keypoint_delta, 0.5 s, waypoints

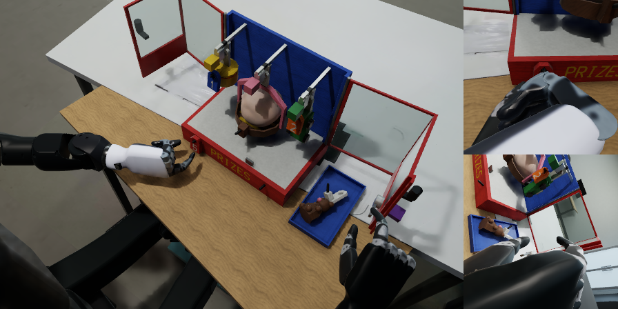R 221 616 261, -4 26 97, 48 -85 24, 41, tips -22 102 165, -25 162 181, -27 98 112, -47 103 114, -63 103 107. L -114 775 514, 63 49 60, 71 -6 -70, 42, tips 48 104 159, 50 169 163, 42 111 102, 62 113 95, 78 117 89. Camera 821, 0 84 54, 100 0 0

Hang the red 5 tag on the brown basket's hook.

R581525480459461507500478501t500501500i500500500l500500500 L517519514505500495496501504t500500500i500500500
